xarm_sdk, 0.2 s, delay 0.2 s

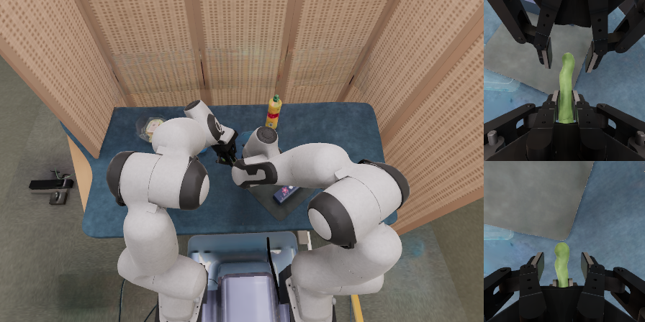R 444 8 133, 14 19 -97, -84 54 -2, 46. L 474 58 128, -23 -45 -86, -89 45 0, 15. Camera -102 42 1176, 48 -2 -87, 0 -100 2
right.set_servo_cartesian([443.7, 8.3, 132.7, -179.0, 13.7, -122.4])
right.set_gripper_position(458)
left.set_servo_cartesian([473.7, 57.5, 128.0, 180.0, -30.2, -116.9])
left.set_gripper_position(150)

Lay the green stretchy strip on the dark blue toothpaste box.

right.set_servo_cartesian([449.8, 14.1, 127.2, -180.1, 14.1, -123.2])
right.set_gripper_position(455)
left.set_servo_cartesian([473.6, 57.4, 128.2, 180.0, -30.2, -116.9])
left.set_gripper_position(0)
